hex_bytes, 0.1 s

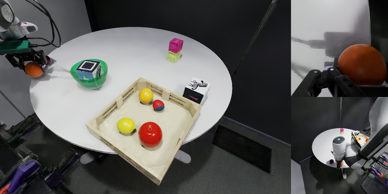R -510 439 575, 1 100 -2, -98 0 -22, 68. Camera 462, 2 72 69, 100 -2 0

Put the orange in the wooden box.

83F8097848027F6800AEC
